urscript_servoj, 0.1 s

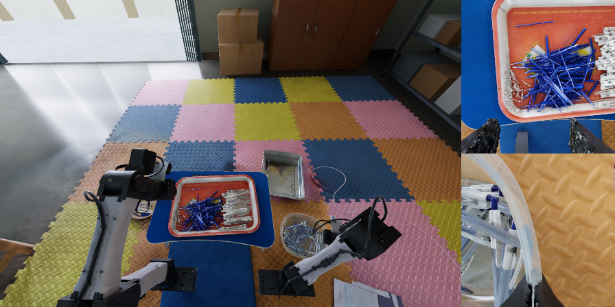R joints -60 125 53 -13 -11 -46, 191 -498 -117, 20 1 -98, -23 -97 -6, 3. L joints 0 71 90 -86 5 -3, 241 217 280, 37 -9 -92, 1 -99 10, 51. Camera -51 -34 862, 63 4 -77, 3 -100 -2
servoj([-1.0430, 2.1839, 0.9295, -0.2192, -0.1931, -0.7978]) # right
rq_move(247) # right
servoj([-0.0001, 1.2471, 1.5686, -1.5053, 0.0916, -0.0511]) # left
rq_move(118) # left

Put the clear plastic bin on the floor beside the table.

servoj([-1.0396, 2.1989, 0.9184, -0.1848, -0.2604, -0.7610]) # right
rq_move(255) # right
servoj([0.0005, 1.2471, 1.5686, -1.5053, 0.0926, -0.0511]) # left
rq_move(116) # left
